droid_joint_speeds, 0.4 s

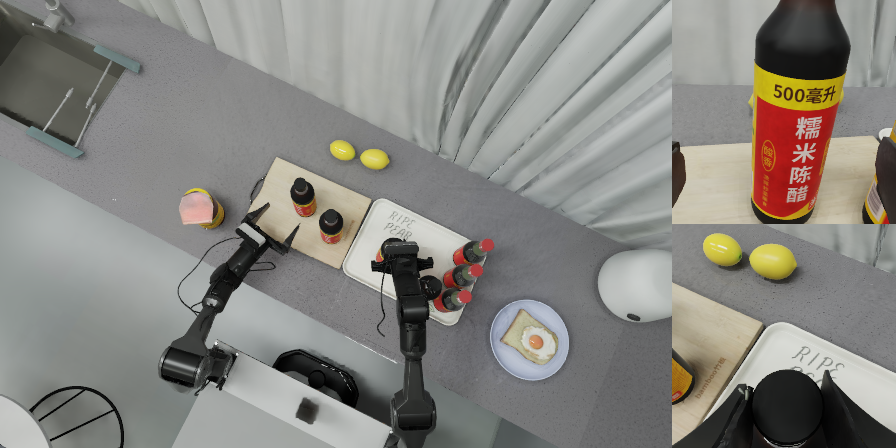R joints 28 114 -132 1 62 1, 473 -34 241, 66 36 -67, 47 -88 0, 31. L joints 10 83 -42 40 -36 -36, 429 277 140, 96 -21 -18, -21 -98 2, 98. Camera 228 19 1418, 19 9 -98, 43 -90 0

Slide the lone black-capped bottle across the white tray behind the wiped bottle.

[-0.20, -0.14, 0.25, 0.00, -0.12, 0.03, 1.00, 0.00, 0.00, 0.00, 0.00, 0.00, 0.00, 0.00]
